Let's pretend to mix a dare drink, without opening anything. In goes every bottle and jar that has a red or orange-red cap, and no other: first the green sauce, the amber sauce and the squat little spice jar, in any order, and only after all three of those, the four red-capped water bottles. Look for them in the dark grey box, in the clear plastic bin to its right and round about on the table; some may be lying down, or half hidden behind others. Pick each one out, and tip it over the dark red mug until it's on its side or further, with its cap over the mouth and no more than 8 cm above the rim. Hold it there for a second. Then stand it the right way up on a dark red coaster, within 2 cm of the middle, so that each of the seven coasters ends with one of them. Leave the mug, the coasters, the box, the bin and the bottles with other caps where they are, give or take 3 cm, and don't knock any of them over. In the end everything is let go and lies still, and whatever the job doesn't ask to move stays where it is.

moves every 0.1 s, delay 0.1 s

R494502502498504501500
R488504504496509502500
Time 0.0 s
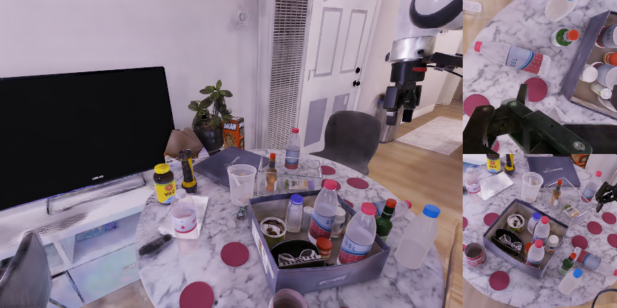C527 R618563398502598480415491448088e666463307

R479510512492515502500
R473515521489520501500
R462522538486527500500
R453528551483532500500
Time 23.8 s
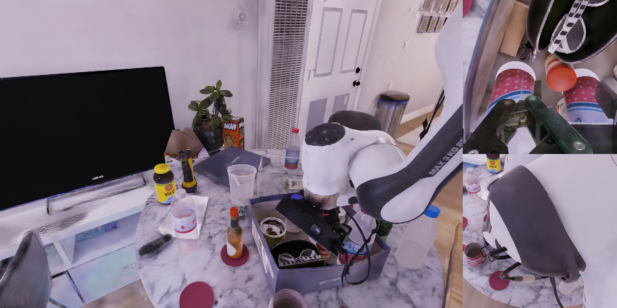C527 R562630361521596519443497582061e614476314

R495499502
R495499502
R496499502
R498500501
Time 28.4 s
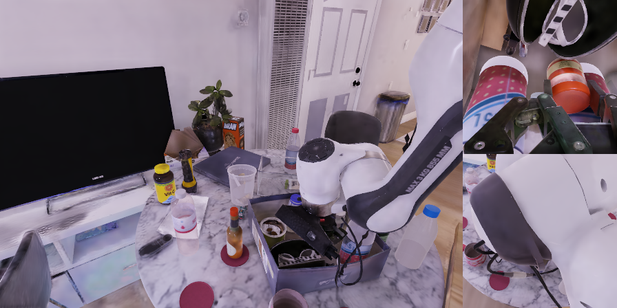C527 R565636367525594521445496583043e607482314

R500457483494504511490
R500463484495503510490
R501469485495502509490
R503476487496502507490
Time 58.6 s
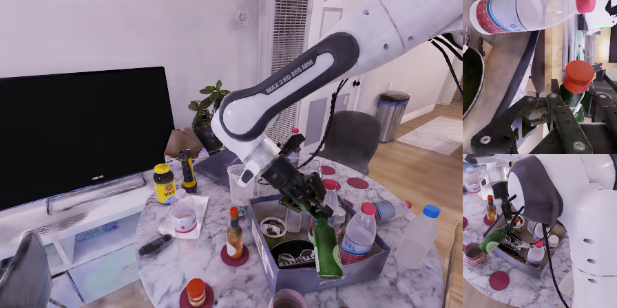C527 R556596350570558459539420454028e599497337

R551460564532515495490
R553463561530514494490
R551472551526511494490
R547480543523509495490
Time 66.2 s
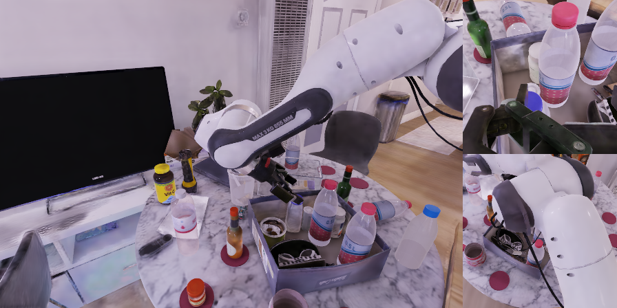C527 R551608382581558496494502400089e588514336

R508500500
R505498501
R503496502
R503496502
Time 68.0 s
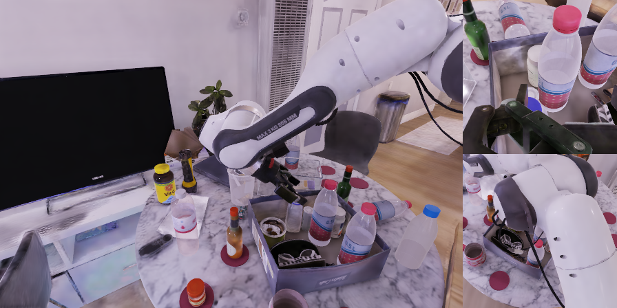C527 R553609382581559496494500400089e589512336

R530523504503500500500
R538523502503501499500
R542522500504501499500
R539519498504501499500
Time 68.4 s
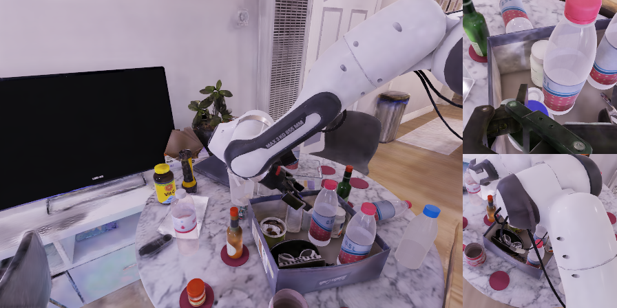C527 R559616384580560497495500400089e590510337

R535515497504501499500
R528510497503501500500
R523507498503501500500
R519503496501502499500
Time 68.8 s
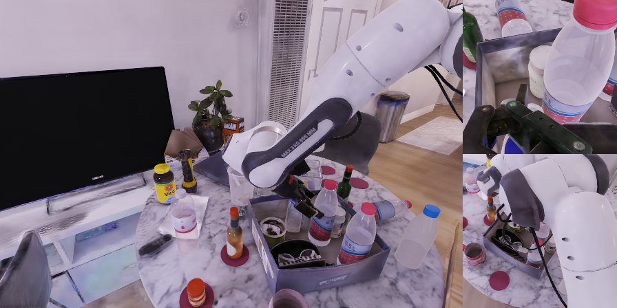C527 R568623383580560497496500400089e592506337

R518500493500502498500
R513499494
R508498496
R504498498
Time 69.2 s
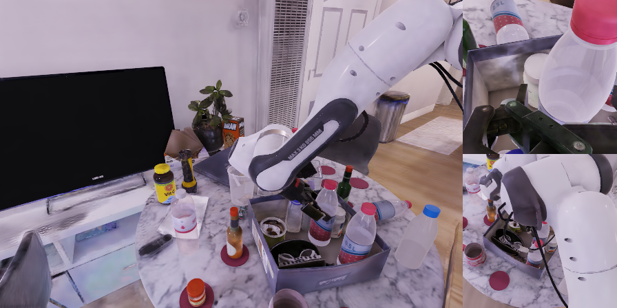C527 R572624381581558496495499400089e593505337

R502498499
R501498499
R501498500
R501499500501502501460
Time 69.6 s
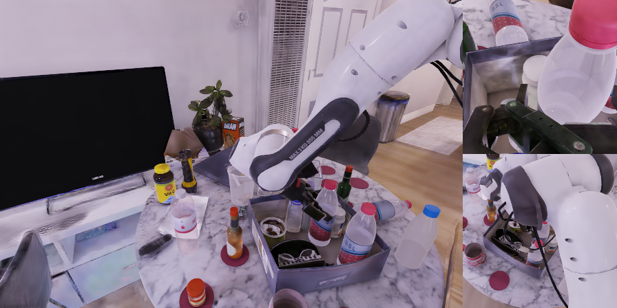C527 R573623381581558496495499400089e594504337

R501499500501502500460
R501500500501502500460
R501500500501501500460
R501501500500501500460
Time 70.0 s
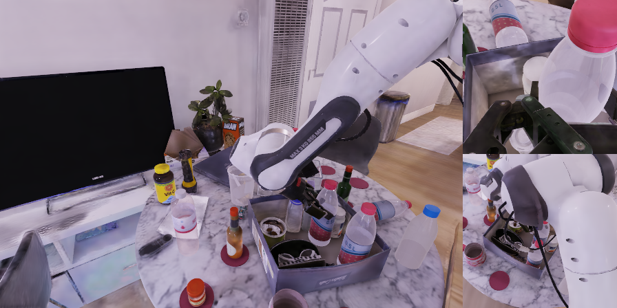C527 R573623381581559496495500400067e594504337

R500501500500501500460
R500501500500501500460
hold
hold
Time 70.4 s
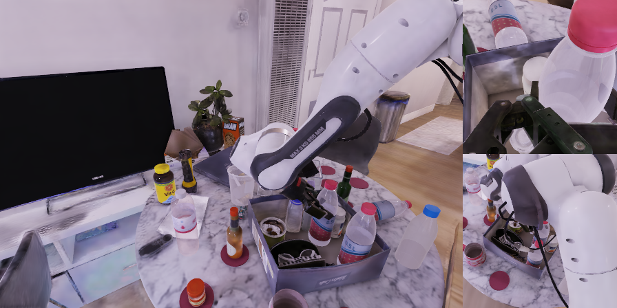C527 R573623381581559495494500400067e594503337

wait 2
R501493497499500499490
R502485494499501498490
R500475491498500498490
R498466488496499498490
R494457483494499499490
R491452478491498501490
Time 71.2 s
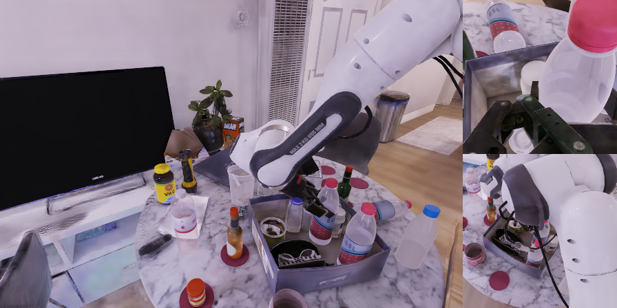C527 R573620380581558494492500400067e595502336

R491455479491497501490
R493460482491497501490
R496470489494496500490
R498479495496496500490
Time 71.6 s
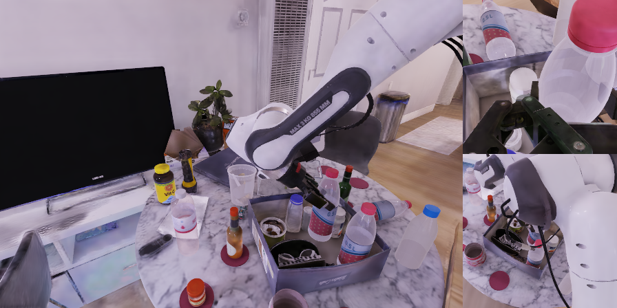C527 R569610375579560491493494400067e598497335

R499485498498496500490
R500488498498496499490
R500489498498496499490
R501490498498496499490
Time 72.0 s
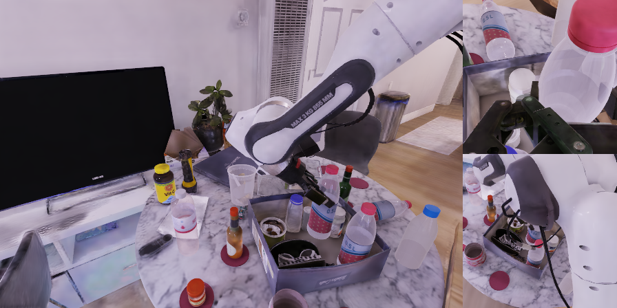C527 R568607375579561491493494400067e599495334

R501490498498496499490
R501490498498496499490
R501490498498496499490
R501490499498497499490
R501492499499497498490
R502494501
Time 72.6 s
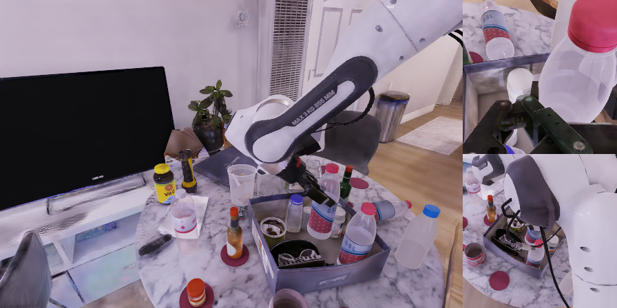C527 R568606374579561491495492400067e599495334

R502498501
hold
hold
hold
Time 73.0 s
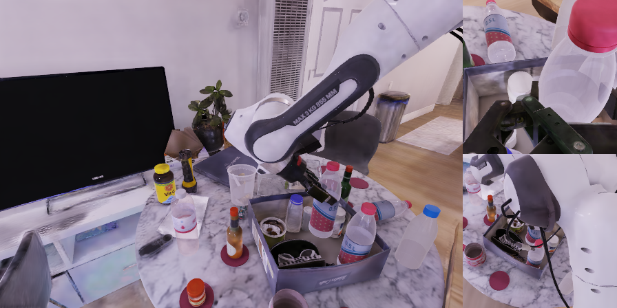C527 R569605374580560493497492400067e599494333

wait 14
R498500501
R498500501
R498494494496501501490
R498489487493501500490
R493479477487499503490
R487471469483498505490
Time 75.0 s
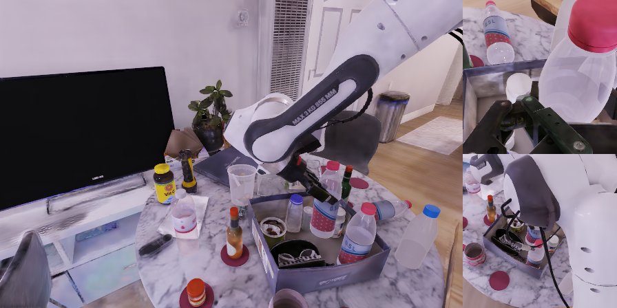C527 R569603373580559492497489401066e599494333

R479465457476495509490
R475461448471494512490
R474467442468493513490
R475475440466492513490
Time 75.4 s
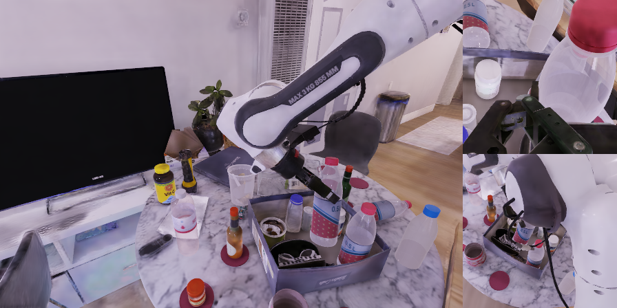C527 R561594360577561481506464407066e601492333

R478488441466491512490
R479499442467491511490
R477512438465490511490
R474521434462489512490
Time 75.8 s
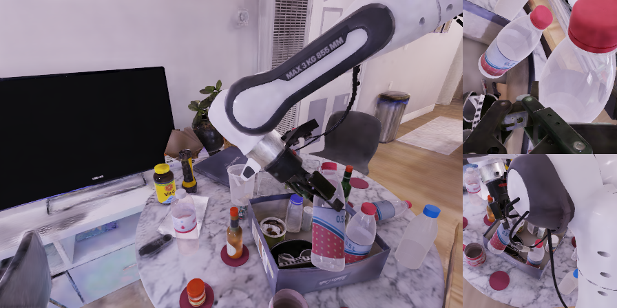C527 R556591344573561471518441422066e602491332

R471529431458488512490
R469534429456487513490
R468536430455487513490
R468537432454487513490
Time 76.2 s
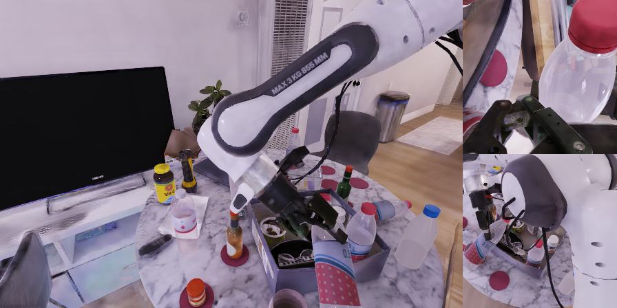C527 R549599324573555458535418454066e596498333

R468535436455488513490
R469532439456489512490
R472526449461491511490
R475521457466492509490
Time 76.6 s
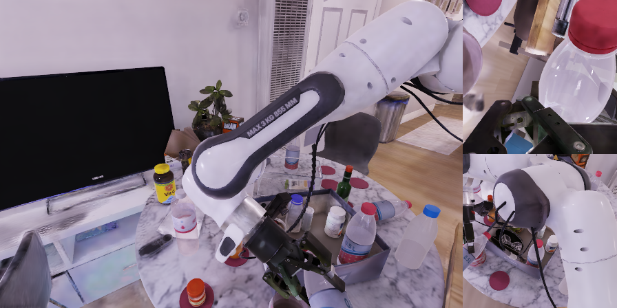C527 R542611303575542448550413502066e588515335

R479514470473495507490
R483508477479497505490
R485508485487499504490
R486509490493499503490
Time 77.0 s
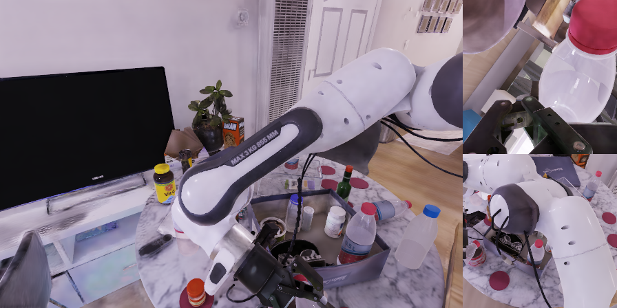C527 R538615296576535445553418521066e584527336

R489506492496500502490
R493503493497500502490
R496501493
R498500493
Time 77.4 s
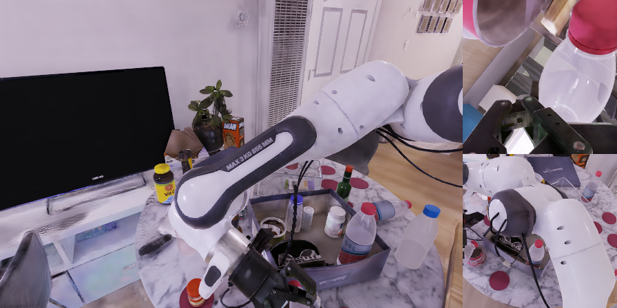C527 R536617296575535444555420523066e583531335

R498500493
R499500493
R499500493
R499500494
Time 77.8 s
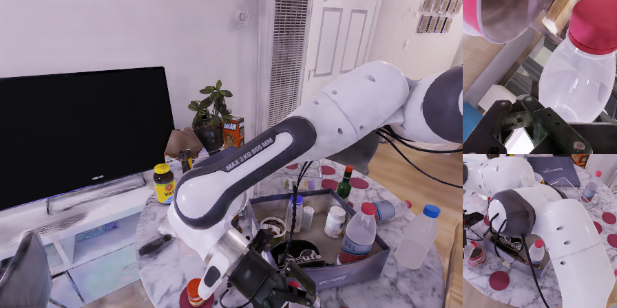C527 R536617295575535444555420524066e583531335

R499500497
hold
hold
R500500502
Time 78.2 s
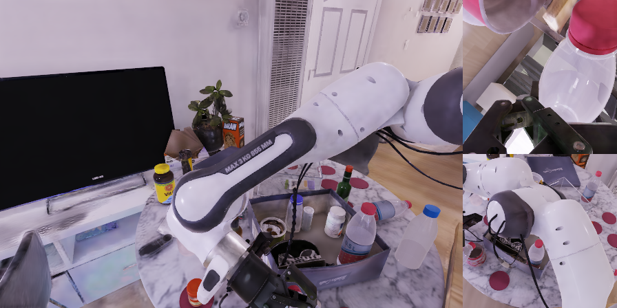C527 R535617294575534443556421525066e582532334

hold
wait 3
R504499506504500500490
R507499513509501500490
R519491524514502499490
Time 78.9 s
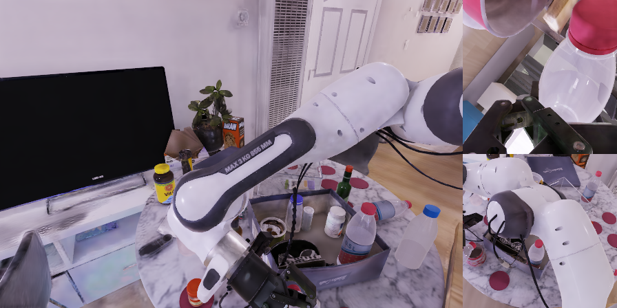C527 R535617294575534443556421525066e583531335

R530483533519502499490
R546471544524502498490
R559462552528503498490
R570456557529503498490
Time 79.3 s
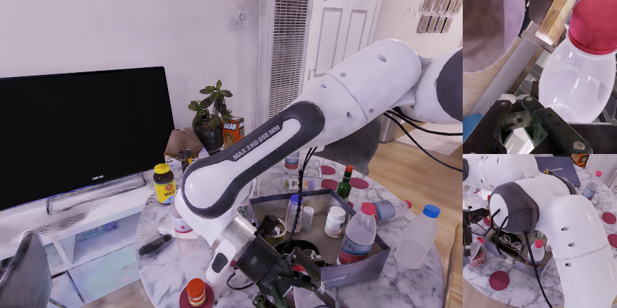C527 R540614304574541447554417513066e586520336

R576454559530504498490
R580455558530504498490
R581458556530503499490
R580463555530503499490
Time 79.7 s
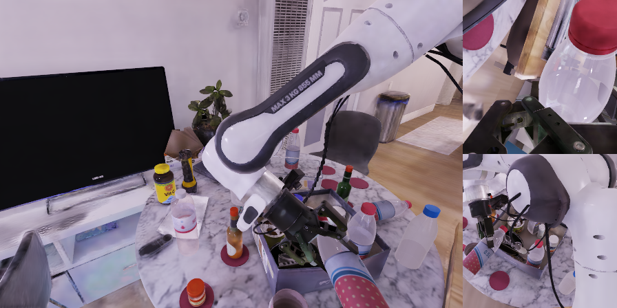C527 R556600322574550456552415490066e599497336

R579466554529503499490
R573473551527503499490
R567479548525502499490
R559485545523502500490
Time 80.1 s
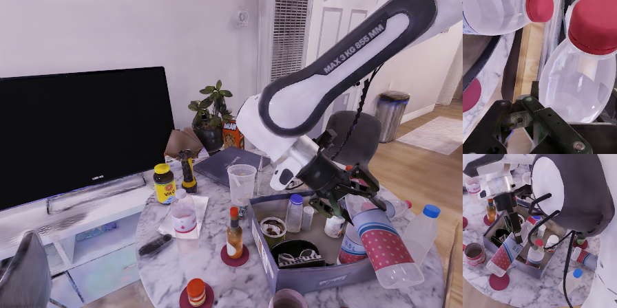C527 R577588341575558467549419467066e615480332

R554490543522502500490
R549494544522501500490
R547496545521501499490
R545499547521501499490
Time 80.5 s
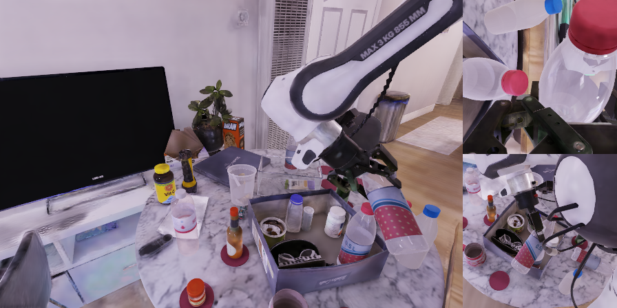C527 R588584352575561475547424454066e624474329

R542501548521502500490
R541504551521502500490
R540506554522502500490
R540510560523502500490
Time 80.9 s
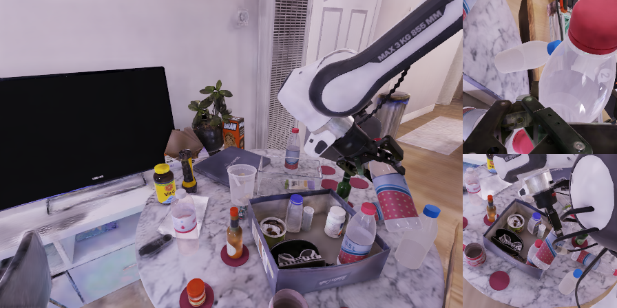C527 R599584367575563482544432441066e629471328

R540513566524503500490
R540516569524503500490
R539518571524503499490
R539521574525503499490
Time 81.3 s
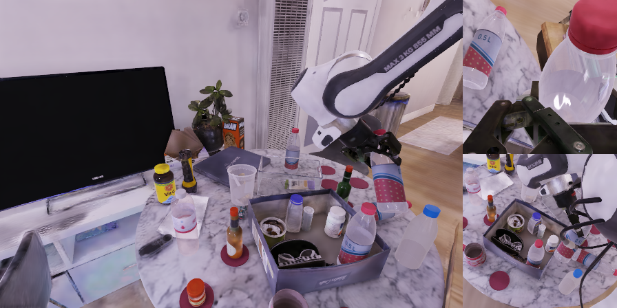C527 R612587389575566493539446425066e632471331

R537525577525503499490
R536528580525503499490
R535529581524503498490
R533529583523503498490
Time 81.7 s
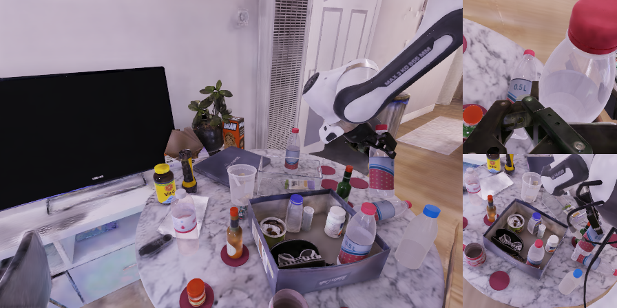C527 R622591408576565502535462415066e632473336

R531529585522503499490
R529531586522502499490
R528533587521502499490
R526536584520502499490
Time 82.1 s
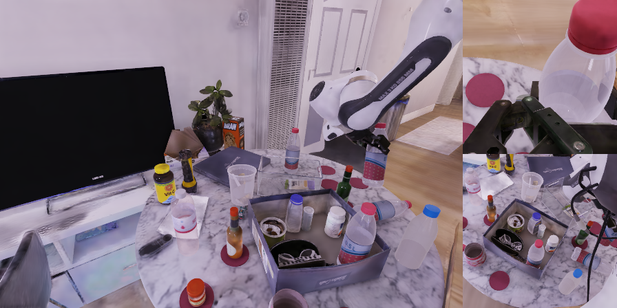C527 R634598431577563511530479407066e629478346

R524538582519502499490
R519539572516501499490
R514540562514500500490
R507539547510499500490
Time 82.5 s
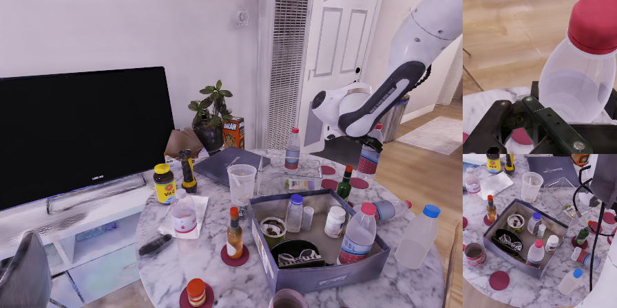C527 R643606452578560517525494403066e625488357

R502538536508498500490
R498535525506497501490
R495533517505497501490
R497527509502498501490
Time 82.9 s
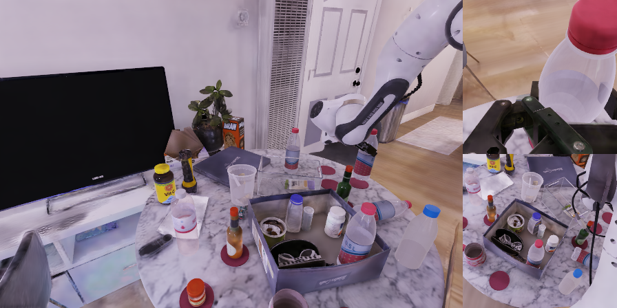C527 R646615461579558519523499403066e623497364

R499522502500499500490
R499516502
R499512501
R498510502
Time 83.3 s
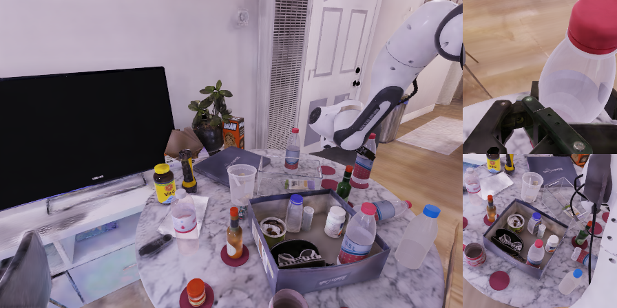C527 R646619462580557518523499403066e621500366

R497508501
R497508501
R497508501
R497508501
R497507501
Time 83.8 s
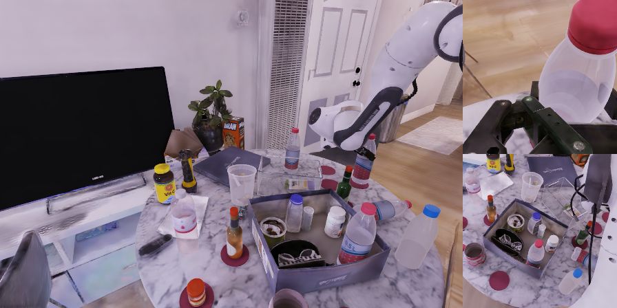C527 R646620462580557518523498403066e621500366

R498505502
R499502502
R499501502
hold
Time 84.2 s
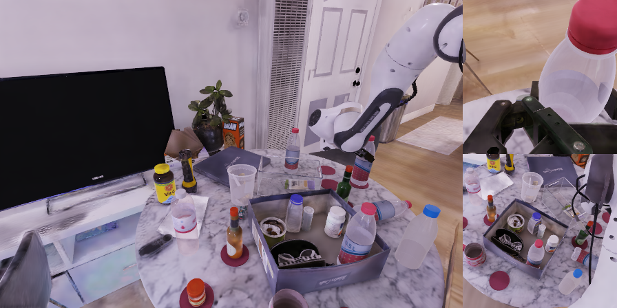C527 R645622462579558519524499403066e622501367

hold
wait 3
R500501500501500501490
R499503500
R500503500
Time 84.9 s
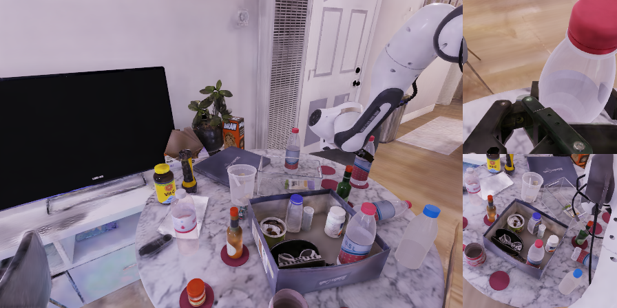C527 R645622462579558520524500403066e622501367

R502502499500500500490
R502502498499500499522
R502502498499500499522
R502501499499500499522
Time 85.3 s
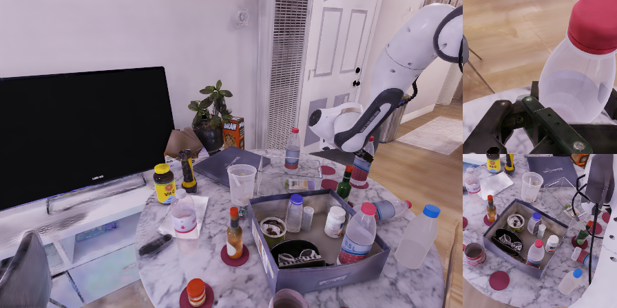C527 R645622462579558520524500403073e622501367

R502501498499500500515
R502502498499500500506
R502502498
R501502498
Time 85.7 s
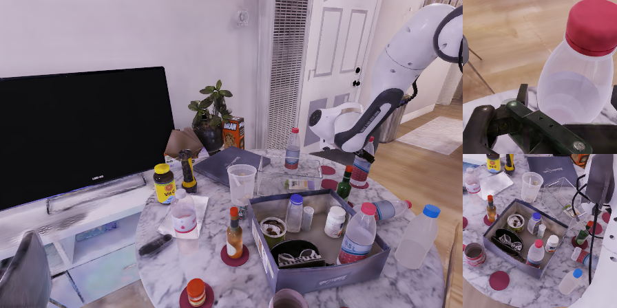C527 R645622462579558520524500403088e622501367

R501501498
R500501498
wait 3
R496496494499501499500
R492491490498502499500
R478481486497502500500
R465471483497502501500
R455468481496500508500
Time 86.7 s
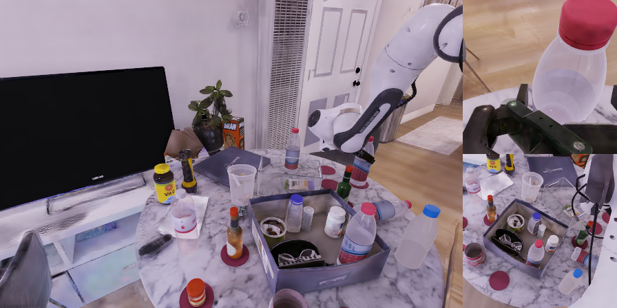C527 R642621460579558519524498403088e622499366

R451468481496499514500
R464475471493500523500
R479481460490501530500
R498490448486502538500
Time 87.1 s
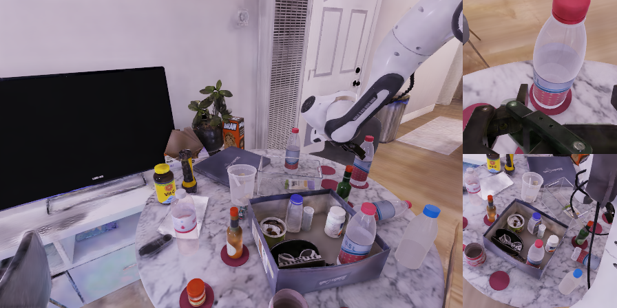C527 R629615456570569517525497403088e624493362

R513494439485502544500
R524498438485503545500
R529499439486504544500
R528501444487504541500
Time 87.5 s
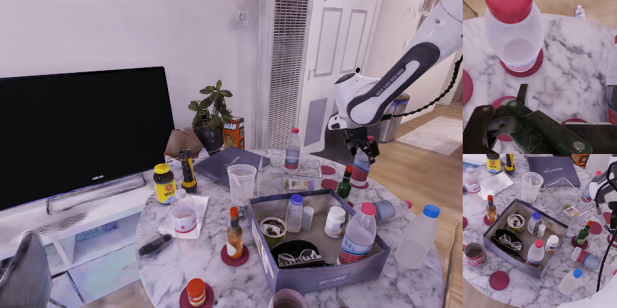C527 R633616442537593500524490403088e639481355

R525504450488503538500
R521508450486503538500
R519510449484503539500
R513513456485503537500
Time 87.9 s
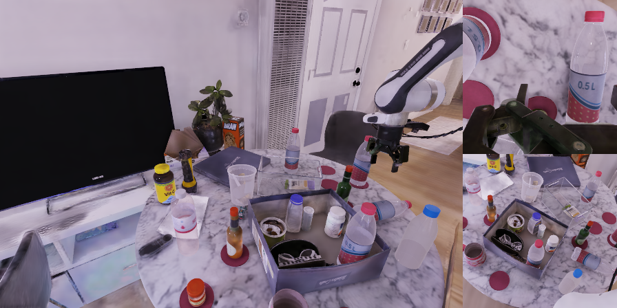C527 R642619427497598482524483404088e653475351

R508515466487503534500
R499517479492502525500
R491519488495501518500
R489516498497501509500
